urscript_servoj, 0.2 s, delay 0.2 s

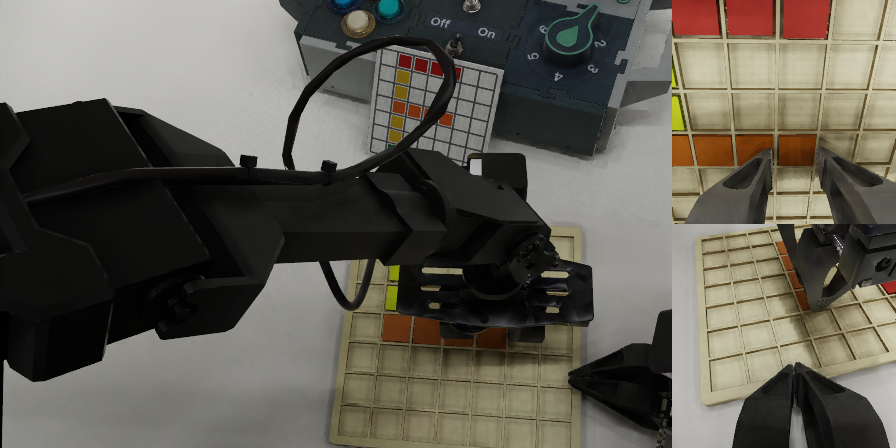R joints 9 43 67 -54 -67 -21, 190 -93 18, 23 81 -54, 96 -28 -1, 0. L joints -53 30 21 1 39 -51, 232 -15 22, -1 0 -100, -5 -100 0, 28. Camera 0 4 729, 42 16 -89, 7 -99 -14
servoj([0.1620, 0.7558, 1.1750, -0.9383, -1.1699, -0.3625]) # right
rq_move(255) # right
servoj([-0.9206, 0.5243, 0.3587, 0.0218, 0.6851, -0.8923]) # left
rq_move(151) # left

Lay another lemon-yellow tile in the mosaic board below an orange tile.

servoj([0.1660, 0.7556, 1.1724, -0.9307, -1.1560, -0.3585]) # right
servoj([-0.7922, 0.4076, 0.4743, 0.0198, 0.6784, -0.7249]) # left
rq_move(75) # left
